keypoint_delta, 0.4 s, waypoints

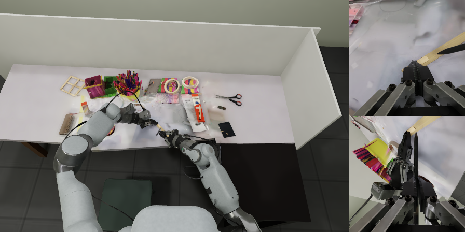R -47 1142 531, -68 48 55, -20 61 -77, 8. L -69 1220 622, 69 70 17, 23 1 -97, 0. Camera 1233, 2 88 48, 100 -2 0

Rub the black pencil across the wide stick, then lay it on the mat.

R503499503501504496504495508 L499505495500501501499502501
